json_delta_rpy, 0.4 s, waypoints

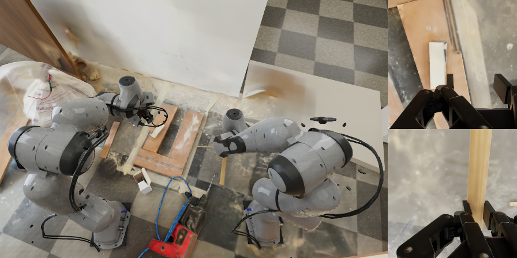R 344 -224 69, -4 -2 -100, 19 98 -3, 23. L 492 236 140, 1 -1 -100, 55 84 0, 59. Camera -118 -38 1192, 46 0 -89, -2 -100 0

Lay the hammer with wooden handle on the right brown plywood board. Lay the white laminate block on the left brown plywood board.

{"right": {"position": {"x": -4.0, "y": -2.5, "z": 5.4}, "rotation": {"roll": -0.9, "pitch": 0.1, "yaw": 1.2}, "grip": 0.00}, "left": {"position": {"x": -5.9, "y": 7.1, "z": 6.1}, "rotation": {"roll": 0.1, "pitch": 0.9, "yaw": -1.3}, "grip": 0.66}}
